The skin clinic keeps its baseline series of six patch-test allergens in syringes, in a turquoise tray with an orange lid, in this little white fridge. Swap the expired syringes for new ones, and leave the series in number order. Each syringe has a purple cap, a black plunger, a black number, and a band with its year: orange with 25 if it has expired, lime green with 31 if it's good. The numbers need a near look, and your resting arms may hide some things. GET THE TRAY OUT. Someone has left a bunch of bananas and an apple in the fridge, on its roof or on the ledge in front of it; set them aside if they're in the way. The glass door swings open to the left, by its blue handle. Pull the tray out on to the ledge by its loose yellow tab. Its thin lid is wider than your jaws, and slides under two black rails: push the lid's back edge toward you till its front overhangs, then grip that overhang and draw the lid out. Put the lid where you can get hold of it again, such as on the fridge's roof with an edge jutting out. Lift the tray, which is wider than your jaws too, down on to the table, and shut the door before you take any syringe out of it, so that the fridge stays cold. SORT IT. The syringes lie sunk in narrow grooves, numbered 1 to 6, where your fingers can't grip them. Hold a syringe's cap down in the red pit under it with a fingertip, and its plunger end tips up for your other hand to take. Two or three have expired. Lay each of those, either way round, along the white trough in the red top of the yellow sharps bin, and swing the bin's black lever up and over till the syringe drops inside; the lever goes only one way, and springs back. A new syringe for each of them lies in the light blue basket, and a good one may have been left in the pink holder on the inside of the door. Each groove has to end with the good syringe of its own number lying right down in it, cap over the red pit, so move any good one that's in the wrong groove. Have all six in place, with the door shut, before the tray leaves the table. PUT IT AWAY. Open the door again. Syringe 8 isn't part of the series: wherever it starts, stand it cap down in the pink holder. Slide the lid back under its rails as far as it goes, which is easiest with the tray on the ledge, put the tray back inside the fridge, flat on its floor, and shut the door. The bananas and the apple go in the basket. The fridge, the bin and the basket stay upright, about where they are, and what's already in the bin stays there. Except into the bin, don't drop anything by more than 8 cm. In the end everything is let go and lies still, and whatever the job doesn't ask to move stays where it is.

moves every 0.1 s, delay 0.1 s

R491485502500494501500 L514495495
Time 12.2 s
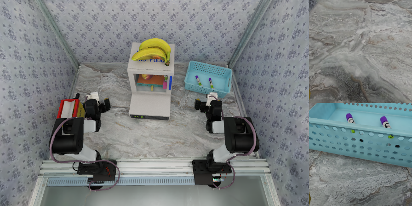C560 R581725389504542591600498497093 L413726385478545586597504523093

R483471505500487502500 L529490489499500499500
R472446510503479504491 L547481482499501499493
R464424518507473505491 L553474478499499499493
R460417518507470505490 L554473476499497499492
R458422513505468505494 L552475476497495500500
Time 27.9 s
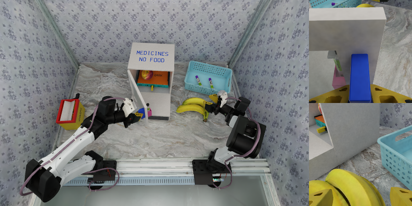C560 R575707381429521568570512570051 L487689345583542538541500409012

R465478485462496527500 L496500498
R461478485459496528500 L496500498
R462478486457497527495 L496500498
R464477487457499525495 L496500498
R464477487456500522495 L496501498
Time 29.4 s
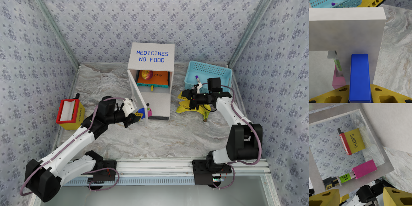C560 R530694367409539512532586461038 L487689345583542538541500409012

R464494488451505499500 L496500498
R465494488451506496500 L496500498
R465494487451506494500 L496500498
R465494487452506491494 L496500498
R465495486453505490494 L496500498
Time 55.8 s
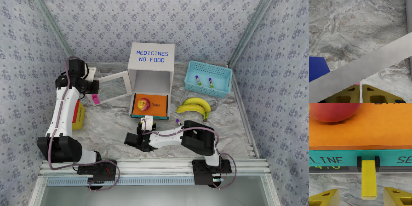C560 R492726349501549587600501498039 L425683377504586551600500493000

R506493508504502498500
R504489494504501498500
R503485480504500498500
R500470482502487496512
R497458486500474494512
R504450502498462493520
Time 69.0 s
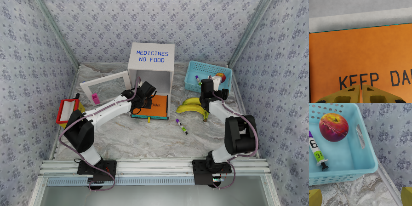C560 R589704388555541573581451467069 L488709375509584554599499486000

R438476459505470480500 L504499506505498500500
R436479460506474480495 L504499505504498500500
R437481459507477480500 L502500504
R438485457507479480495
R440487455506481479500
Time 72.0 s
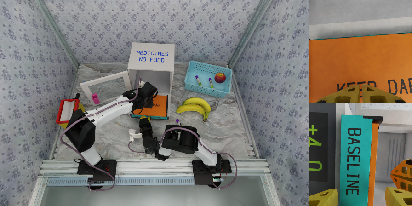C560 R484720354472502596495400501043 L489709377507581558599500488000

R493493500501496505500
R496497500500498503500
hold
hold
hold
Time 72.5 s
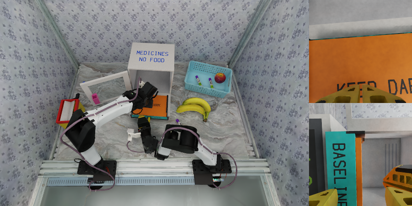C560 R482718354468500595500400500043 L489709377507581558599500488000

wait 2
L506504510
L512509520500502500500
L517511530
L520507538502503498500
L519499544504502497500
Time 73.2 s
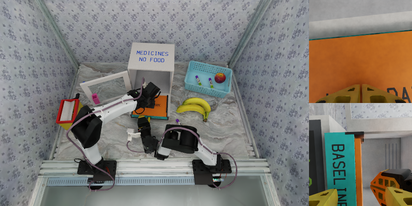C560 R482717354468500595501400500043 L493716380506584554599502486000

L516495547505501496500
L514494546505500496500
L512495545504500496500
L509497537504500497500
L507500529504500497500
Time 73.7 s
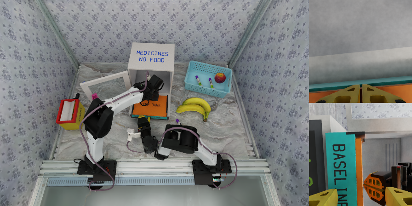C560 R482718354468500595500400500043 L497718394507583555599501487000

L504503518503501498500
L503505515503501498500
L502503513503501498500
L501502511503500498500
L499501505
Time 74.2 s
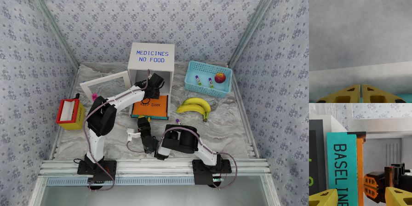C560 R482718354468500595500400500043 L498719397508582556599500486000

L498502499
L497501492
L495501485
L492501481
L493500477
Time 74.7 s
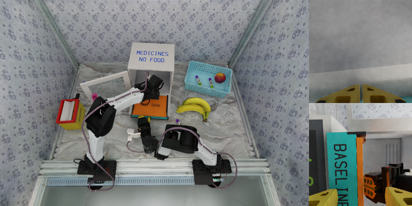C560 R482718354468500595500400500043 L498720396510580559599498486000

L493502475498499502500
L493502474498499502500
L494503474497499502500
L493504474497499502500
L493505479496499503500
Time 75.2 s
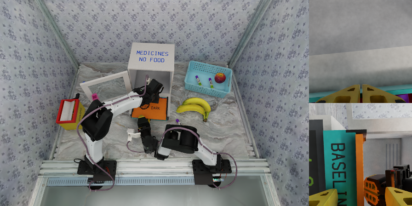C560 R482718354468500595500400500043 L498719390511579560599497486000

L493505484496499503500
L490496488496499503500
L487486488495500504500
L479479486496500503514
L473473486497500503505
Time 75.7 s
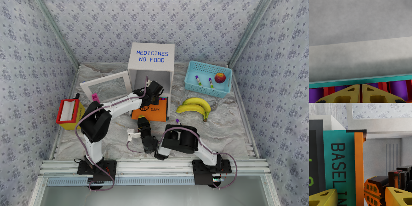C560 R482718354468500595500400500043 L497718386509581558599499486003

L462475483
L452480482501500500500
L444488482502499500507
L445488485503499499507
L459488491504500498506
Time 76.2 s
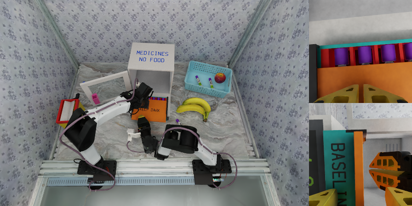C560 R482718354468500595500400500043 L479715376505583555599502488005

L470488496506500496500
L485493502506501496500
L493499504505501497500
L500495507505501497500
L500494507505501497500
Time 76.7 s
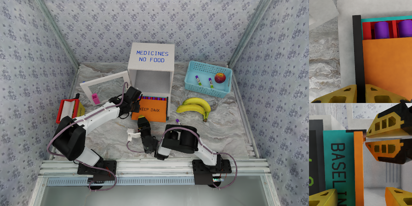C560 R482718354468500595500400500043 L471717373506583556599501488006

L499496506504501497500
L499499506504501497500
L499502505503500498500
L497506504
L497506503
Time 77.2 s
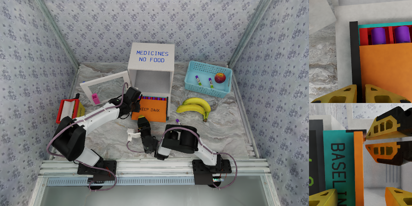C560 R482718354468500595500400500043 L472716375508580559599500488006

L496505501
L495506500
L495506500
L495506500
L495506499
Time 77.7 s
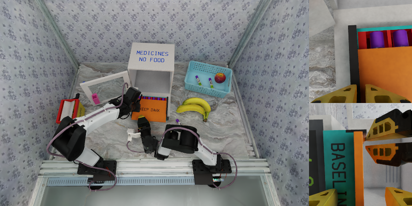C560 R482718354468500595500400500043 L473716375508579560599499488006

L495505499
L495506498
L495506497497500502500
L495505497497500502500
R501500500500500500460 L495505497497500502500
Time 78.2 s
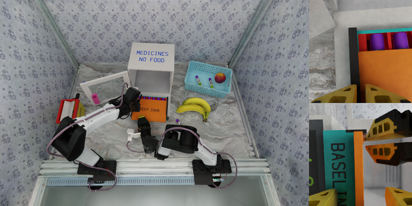C560 R482718354468500595500400500043 L473716376509579561599498488006

R501500500500500500460 L495505497497500502500
R501500500500500500480 L495505497497500502500
R501500500500500500495 L495505497497500502500
R501500500500500500495 L495505497497500502500
R500500500500500500495 L495505497497500502500
R501500491 L495505497497500502500
R502500481500502500495 L495505497497499502500
R502501473 L494505497497499502500
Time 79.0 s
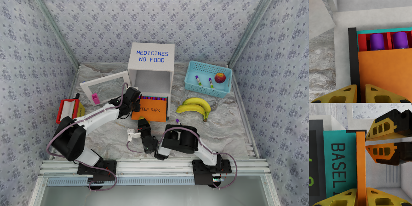C560 R482718354469500595500400500006 L472716376509579561599499487006

R502501466 L494505497497499502500
R503501465499502500495 L495505497497499502500
R504501466 L495505497497499502500
R504501466 L495505497497500502500
R505501466 L495505497497500502500
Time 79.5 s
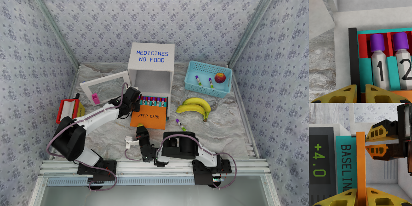C560 R481718341469501595500400500006 L472716376509579561599498487006

R505501465498502500495 L496505497497500502500
R505501466 L495505497497499502500
R505500465497502499495 L495505497497499502500
R504499463497501498495 L495505496497499502500
R506483467498501499495 L496505496497499502500
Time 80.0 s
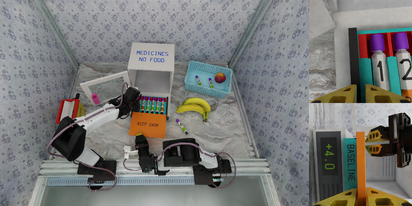C560 R480717327468503595499400503006 L472716376509579561599498487006

R508467472499501500495 L496505496497499502500
R530458485 L495496495496499502500
R552455495502502499495 L494487494496498502500
R572463503503503496495 L495481492493495502522
R577469508504503493495 L497476491491492501522
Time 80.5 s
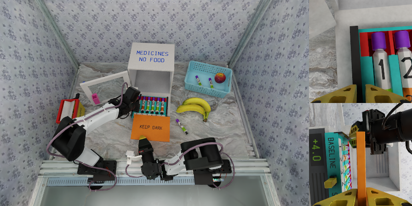C560 R492704323467502594502400503006 L471716374507582557599500487016

R567462512504502493495 L500477495494493500512
R558455516503500493495 L502482498497494499500
R546446522502499493495 L502490498499496499500
R538446528502498489495 L503491500500497499500
R527451529502496485495 L505488504502497498500
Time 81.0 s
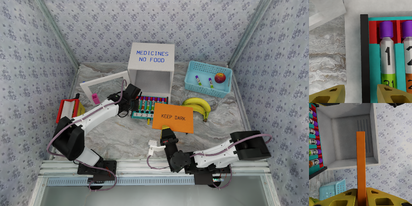C560 R517680331471499596511401502006 L469714372503586551600501492028

R516453526502494483495 L505487505503498498500
R508456521501493486495 L505487506503498498500
R506461518501494488495 L503490504503499498500
R504472513500494490495 L502495502
R502478509500494492495 L501498500
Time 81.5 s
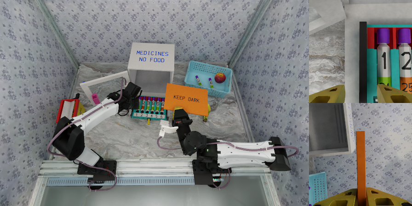C560 R526660343474499596505400500006 L470711373504585553600499494028

R499487503500494493495
R498491500501494495495 L500498501
R497494498501495497495 L499498501
R498493498501496498495 L499498501
R499492498501497499495 L499498501
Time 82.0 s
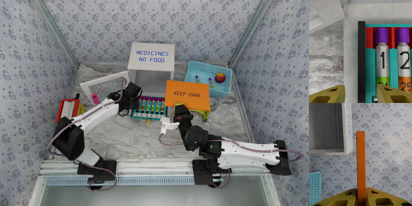C560 R526660344471501596500400501006 L471711373504585553600499494028

R500492498
R500492499
R500492499
R500495500
hold
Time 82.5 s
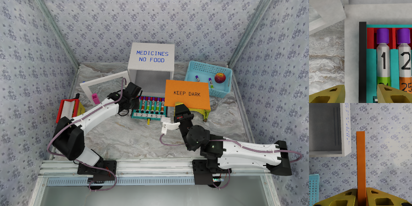C560 R525657344469500595500400500006 L471711373503585553600500494028

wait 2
L502506505
L504513509
L504519509
L502525506
L501529502
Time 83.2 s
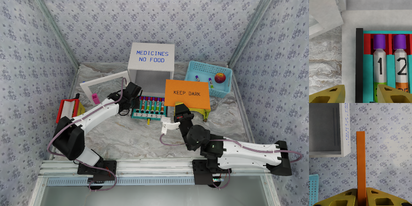C560 R525657344468500595500400500006 L472712375505583555600498494028

L500527501498501502500
L501520502
L501516503
L501514502
L500514501
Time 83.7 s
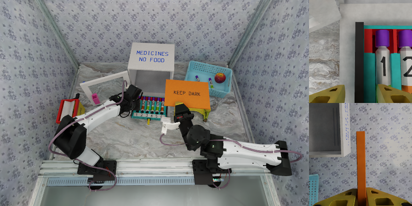C560 R525657344468500595500400500006 L472715375505583555600498494028

L500515501497501502500
L499515500497501502500
L499513499497501502500
L499507499
hold
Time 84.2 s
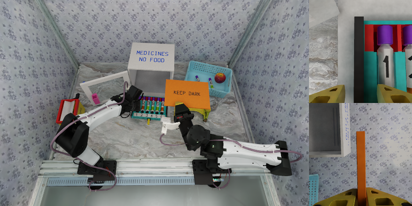C560 R525657344468500595500400500006 L471719375504585553600500494028

hold
hold
L501500501500500500473
L501500500500500499473
L501500500500500499490
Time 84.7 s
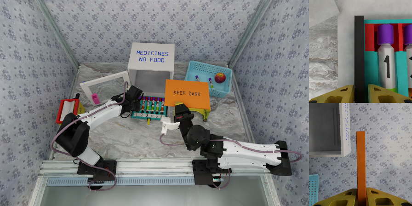C560 R525657344468500595500400500006 L471719375503585553600500493009

L501500500500500499493
L500491499499500500492
L499482498499500500492
L495475489
L491469480498499500492
L485467465500498499492
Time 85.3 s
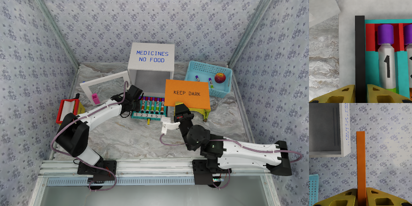C560 R525657344468500595500400500006 L470718373502586551600502493009

L481465452501497498492
L483472445503496497492
L487480443504495495492
L493493446504493495492
L496500449504491494492
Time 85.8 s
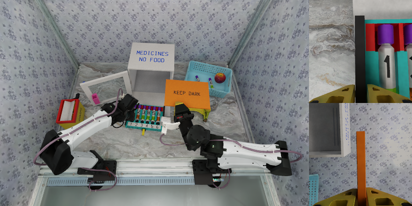C560 R525657344468500595500400500006 L465714350502587549600503491009

L503507456505492494492
L507511463505493494492
L517516483506493493492
L526519501507493491492
L526520512508492491492
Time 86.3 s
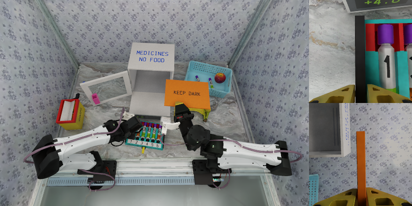C560 R525657344468500595500400500006 L468725335500589546599506488009

L524521516509493490492
L519512514509494490492
L516506513509495490492
L512502510508496493492
L508502508507496495492
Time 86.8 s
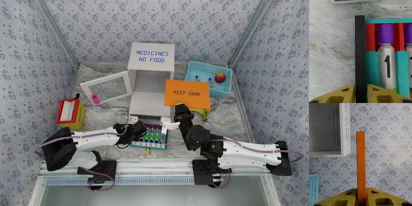C560 R525657344468500595500400500006 L472735338502587549600502492009

L505502506505496496492
L502502505505496497492
L501501504504497498492
L500500502503497499492
L500499501502497499492
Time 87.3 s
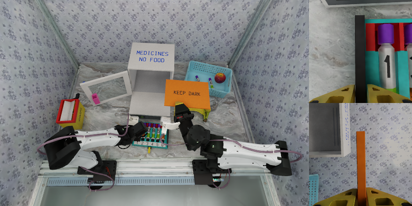C560 R525657344468500595500400500006 L473737339503586552600501493009

L499499500502497499492
L499499500502497499492
L499499500501497499492
hold
hold
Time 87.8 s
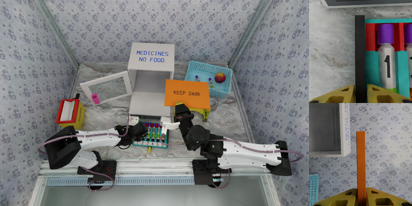C560 R525657344468500595500400500006 L473737339503585552600500493009

hold
hold
hold
hold
hold
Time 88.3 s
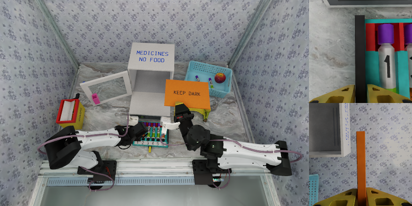C560 R525657344468500595500400500006 L473737339503585552600499495009

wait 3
L501498500
L501498500
L501497500501501500514
L501496500
L501496500500501500508
L501495500
L499486500500501501506
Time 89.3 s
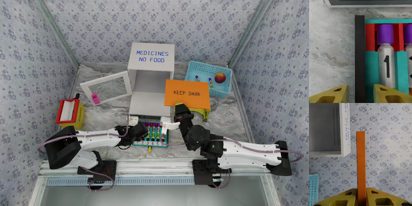C560 R525657344468500595500400500006 L473737339502585553600500496019

L498477499499501502508
L497466499499501502506
L493461498498502504500
R486496512500498501495 L485455508497509507500
R472491524501497502495 L479449518496516509500
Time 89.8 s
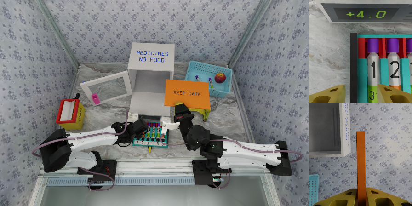C560 R526657344469500595500400500006 L475723341505583555600497495027

R457486540501497503495 L475444528496518508495
R443483547501495503495 L477443530495521506495
R440480550502493505495 L480443529494522505494
R443477549503493506495 L482444528494522504500
R450477546504494508495 L483445528494522503495
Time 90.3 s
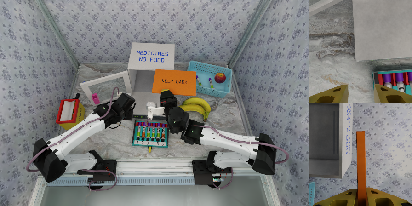C560 R508657365472504596494400502006 L463696358508582557599500488021

R455482544503495507495 L485449528493522503500
R461490542503495505495 L485451528493522503494
R465495541502495504495 L487451528493522502500
R467497540502496504495 L485455528493523501495
R466498540502496504495 L484460527493524501500
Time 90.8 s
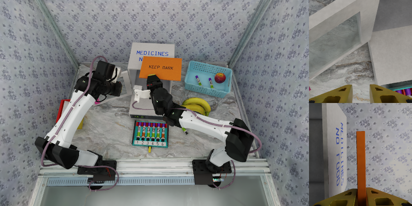C560 R494657383471503596496400502006 L453669376512581557597502477013

R467498539503496505495 L477473527494525500500
R468499539503496505495 L474483527495526500500
R474502531503497505495 L464500525495524499500
R478504524504497505495 L459510526495523498500
R485511513503497505495 L457518526496520497495
